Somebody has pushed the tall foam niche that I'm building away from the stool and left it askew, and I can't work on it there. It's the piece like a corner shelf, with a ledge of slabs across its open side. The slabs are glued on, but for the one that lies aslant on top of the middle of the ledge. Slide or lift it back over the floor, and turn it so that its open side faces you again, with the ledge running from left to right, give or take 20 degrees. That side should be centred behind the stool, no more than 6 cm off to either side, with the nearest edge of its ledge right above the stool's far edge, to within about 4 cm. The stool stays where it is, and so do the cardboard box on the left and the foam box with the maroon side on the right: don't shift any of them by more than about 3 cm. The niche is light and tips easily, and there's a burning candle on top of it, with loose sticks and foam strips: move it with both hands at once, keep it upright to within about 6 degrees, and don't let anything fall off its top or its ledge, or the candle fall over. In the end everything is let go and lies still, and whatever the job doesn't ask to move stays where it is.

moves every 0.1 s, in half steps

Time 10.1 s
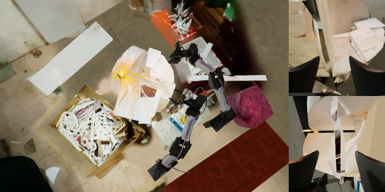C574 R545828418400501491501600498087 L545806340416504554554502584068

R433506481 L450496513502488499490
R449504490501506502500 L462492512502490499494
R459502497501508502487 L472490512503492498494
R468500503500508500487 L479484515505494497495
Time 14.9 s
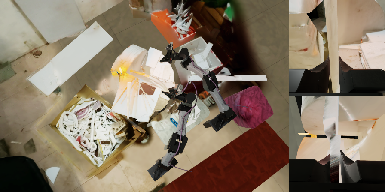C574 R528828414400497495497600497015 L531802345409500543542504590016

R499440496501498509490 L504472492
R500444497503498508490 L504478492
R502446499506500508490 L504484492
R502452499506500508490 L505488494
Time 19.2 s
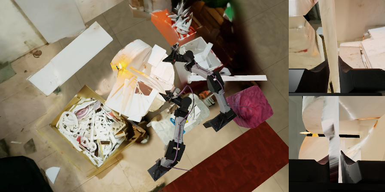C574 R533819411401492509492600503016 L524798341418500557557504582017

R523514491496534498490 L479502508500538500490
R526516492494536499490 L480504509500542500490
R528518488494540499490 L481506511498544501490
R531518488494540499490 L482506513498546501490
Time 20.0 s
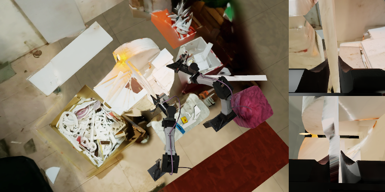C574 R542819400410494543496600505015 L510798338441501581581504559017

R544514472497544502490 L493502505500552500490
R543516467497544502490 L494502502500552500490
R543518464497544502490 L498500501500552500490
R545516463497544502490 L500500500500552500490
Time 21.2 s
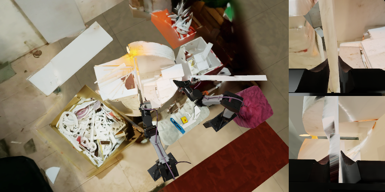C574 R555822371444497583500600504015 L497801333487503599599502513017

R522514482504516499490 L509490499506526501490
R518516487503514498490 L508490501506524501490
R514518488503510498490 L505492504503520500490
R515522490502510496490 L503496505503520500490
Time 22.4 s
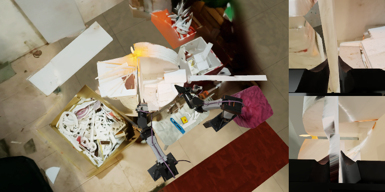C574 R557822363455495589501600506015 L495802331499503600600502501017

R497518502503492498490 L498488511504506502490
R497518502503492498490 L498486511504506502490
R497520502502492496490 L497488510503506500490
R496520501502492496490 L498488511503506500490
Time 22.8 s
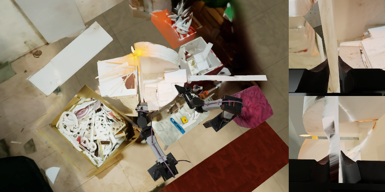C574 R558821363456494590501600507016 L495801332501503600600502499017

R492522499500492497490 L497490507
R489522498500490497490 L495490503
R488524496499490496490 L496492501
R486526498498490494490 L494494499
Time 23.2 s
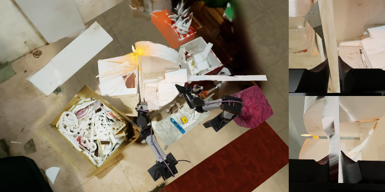C574 R558821364456493590500600508017 L495801333502503600600501498017

R487524495498490494490 L497494500
R488520494499492496490 L499492498
R490518493499492496490 L499490498
R491514491499494496490 L500490500
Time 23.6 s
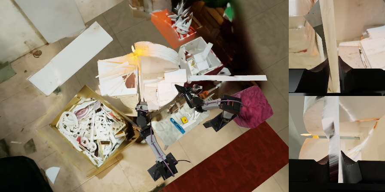C574 R558822364454493589499600507017 L495802332502503600600501498017

R494512492500496493490 L502490499
R495508493501498494490 L500490500
R498508497 L499490498
R499508498 L499490498
R499508498 L500490500
R499506498 L500490500
R500506500 L499490498
R500506500 L497490500
R500506500 L497492500
R500506500 L500490500
R500506500 L500492500
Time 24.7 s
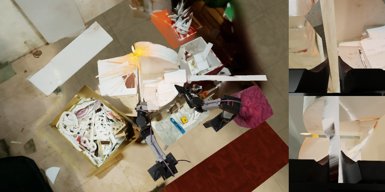C574 R557822363453494588500600507016 L495802332502503600600501498017

R500504500 L497492500
L500492500
L500492500
L500492500
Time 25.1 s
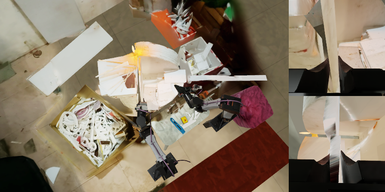C574 R557823363453494588501600507016 L495802332502503600600501498017

L500492500
L500492500
L500492500
R506504498 L503496500
R509508496499504498490 L506498501
R514514495 L510502500500502500490
R517516493497504500490 L513508501
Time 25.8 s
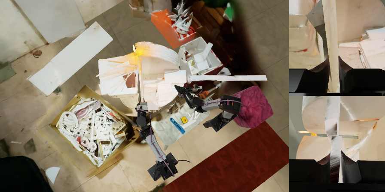C574 R558824363453495588502600507016 L496801333503503600600501497017

R514520495 L510514500
R510522497 L506522498
R507522500 L503528498
R507526500 L502536496
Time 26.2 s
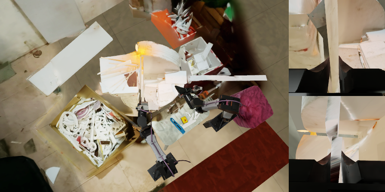C574 R558825362453493588499600507016 L496800333504500600600503496016

R507532500498504494490 L502546496494500495490
R507534500497504492490 L500552497494500495490
R508532501495504493490 L500550497493500493490
R508530501494506492490 L500550497491500491490
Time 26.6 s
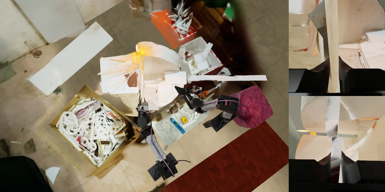C574 R558826362453494588499600506015 L496801333503500600600504497016

R508526501494506492490 L502548499490500493490
R510526503493506490490 L502548499489500491490
R510520503493506490509 L502546499490500490508
R511514505493506490500 L502542499490500490500
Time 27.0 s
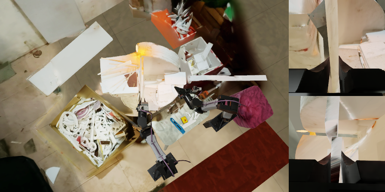C574 R558828362452497588499600503015 L496802333503501600600504497016

R512510504495506489514 L502538499489500488514
R511508505495506489511 L502534499489500488510
R512508506496508491535 L499530498489500488535
R514506510497510492528 L494528499489496491528
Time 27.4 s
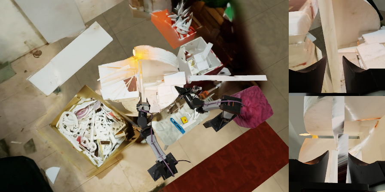C574 R558825361451498587498600501046 L498802333507501600600503493046

R511514509497510490517 L490526500489494491517
R513530511497510485500 L487524499491492491500
R513530511497510485500 L486522500493492493500
R514532510497510485500 L486522500493490493500
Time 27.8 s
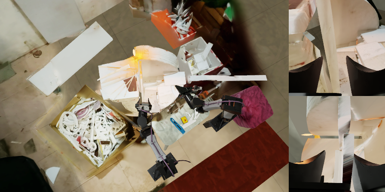C574 R558824361451497587497600501055 L499802333508502600600502492055

R514532510497510485500 L486522500493490493500
R513532511497510485500 L486522500493490493500
R514526510498510487500 L486518500494492495500
R510518507499508491500 L488516501495494496500
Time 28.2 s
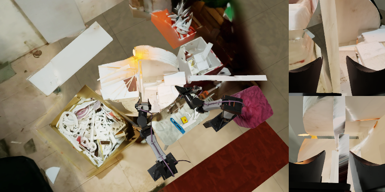C574 R558826361451500587501600500055 L498804332506504600600500494055

R509514506500508493500 L491512501
R508510504499504496500 L494510502
R504510502 L496510501
R502508499 L496508501
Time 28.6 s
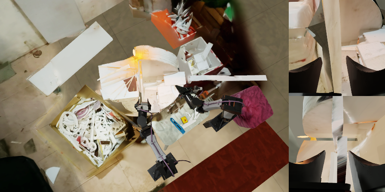C574 R559827362454501589502600500055 L497804332505504600600499495055

R502508499 L498508501
R502506499 L498508501
R502506499 L498504501
R502506499
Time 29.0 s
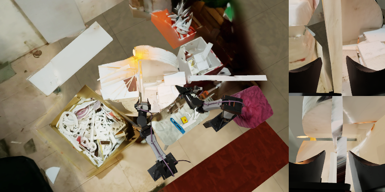C574 R559827362454501589502600500055 L497805333505505600600499495055

R502506499
R502506499
R502504499
R502504499
R502504499
R500504500
hold
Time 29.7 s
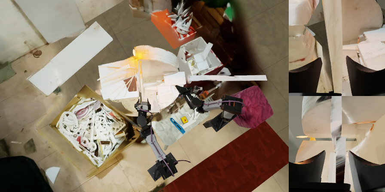C574 R559827362454501589503600500055 L497805333505505600600499495055

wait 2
R513502498500500500505 L499498488500500500505
R527502496500500500505 L501498477500500500505
R550496491500502500518 L503496456501500502518
R564484489501502504515 L504494436501500502516
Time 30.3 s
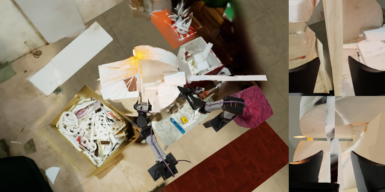C574 R565830361454503589506600499070 L497805330504506600600498496070

R546480492502500506509 L504496443501500502509
R541486493502500506513 L507498448501502502513
R540490494501500504512 L509508450500504500512
R543490494502500503507 L509510447500504500508
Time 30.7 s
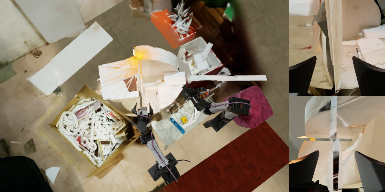C574 R573829359454503589505600500086 L496804323503505600600499497087

R537486496 L511506453
R523490501 L512506465
R518490502 L510508469
R517492500 L509512471
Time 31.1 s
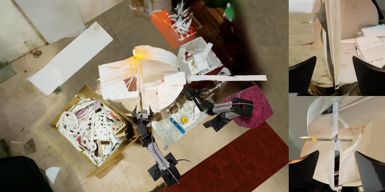C574 R577828358454502589505600500086 L497803320504504600600499496087

R520492501 L510510469
R518492502 L510508469
R518490502 L508508470
R518492502 L508510470
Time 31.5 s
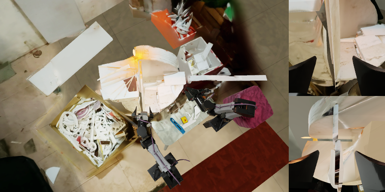C574 R580828357454501589504600500086 L497803317504504600600499496087

R514494502 L509512474
R507496503 L509512479
R502498503 L508512484
R502496503 L508512484
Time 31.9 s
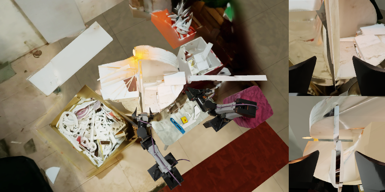C574 R581828357454501589503600500086 L497803316504504600600499496087

R502496503 L507512485
R502498503 L506508488
L503504493
L502502496
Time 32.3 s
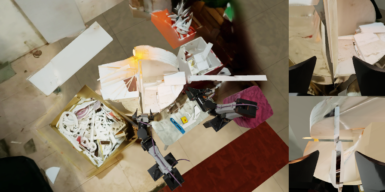C574 R581827357454501589503600501086 L498804314505504600600499495087

hold
hold
hold
hold
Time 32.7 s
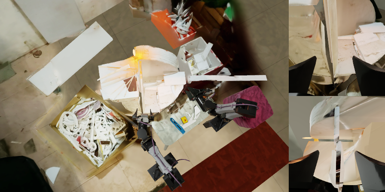C574 R581827357454501589503600501086 L498804314505504600600499495087

hold
hold
hold
hold
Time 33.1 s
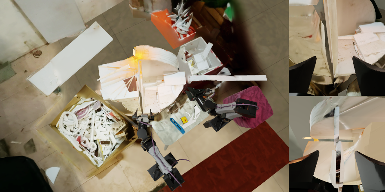C574 R581827357454501589503600501086 L498804314505504600600499495087

hold
hold
hold
hold
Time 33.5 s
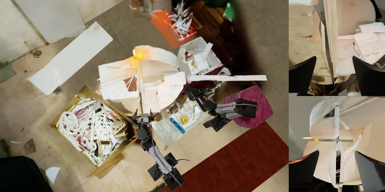C574 R581827357454501589503600501086 L498804314505504600600499495087

done
